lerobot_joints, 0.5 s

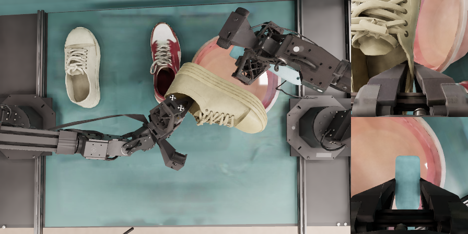R joints -32 -11 31 -6 56 1, 195 -200 149, 21 14 -97, 85 -51 11, 31. L joints -8 11 23 99 40 -37, 67 -52 186, 53 -77 -35, -34 19 -92, 3. Camera 4 -9 854, 3 0 -100, 0 -100 0
{"right_j1.pos": -32.1, "right_j2.pos": -10.8, "right_j3.pos": 31.1, "right_j4.pos": -6.0, "right_j5.pos": 56.0, "right_j6.pos": 0.6, "right_grip.pos": 44, "left_j1.pos": -7.7, "left_j2.pos": 11.1, "left_j3.pos": 22.5, "left_j4.pos": 98.6, "left_j5.pos": 40.0, "left_j6.pos": -37.4, "left_grip.pos": 5}

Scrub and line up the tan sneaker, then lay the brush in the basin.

{"right_j1.pos": -35.2, "right_j2.pos": -10.8, "right_j3.pos": 32.0, "right_j4.pos": -3.3, "right_j5.pos": 54.4, "right_j6.pos": -4.8, "right_grip.pos": 0, "left_j1.pos": -5.4, "left_j2.pos": 11.1, "left_j3.pos": 19.9, "left_j4.pos": 102.7, "left_j5.pos": 37.8, "left_j6.pos": -37.7, "left_grip.pos": 0}
